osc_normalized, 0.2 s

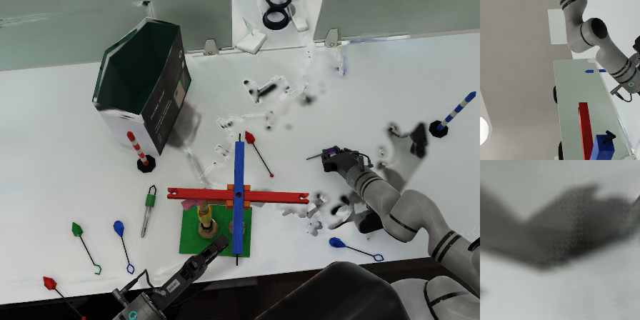R 328 -362 20, 69 -20 -70, 28 96 1, 25. L 249 4 295, 17 -98 -4, 5 5 -100, 28. Camera 124 49 1017, 30 -20 -93, -57 -82 0

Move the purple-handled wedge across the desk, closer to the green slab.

[-0.003, -0.003, 0.000, 0.000, 0.000, 0.000, 1.00, 0.000, 0.000, 0.000, 0.000, 0.000, 0.000, 0.10]
